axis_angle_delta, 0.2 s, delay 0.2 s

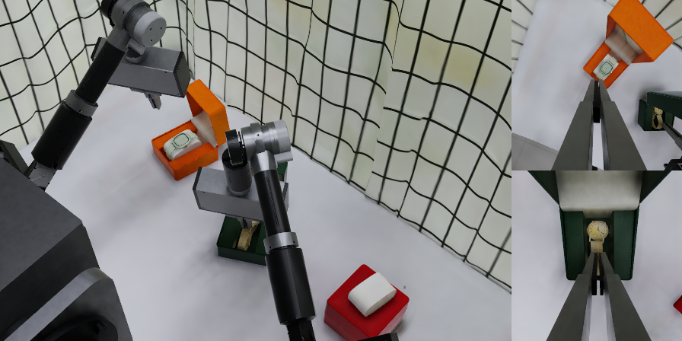R 469 1 73, 19 9 -98, 44 -90 0, 2. L 509 258 194, 23 11 -97, 43 -90 0, 0. Camera -55 -454 1092, 48 40 -78, 64 -77 0

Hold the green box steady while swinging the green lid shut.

right position: -0.1 0.0 0.7; rotation: 0.93 -0.37 -0.04 0.3; gripper: 0.0
left position: 0.0 0.0 0.0; rotation: 0.45 -0.51 0.73 0.1
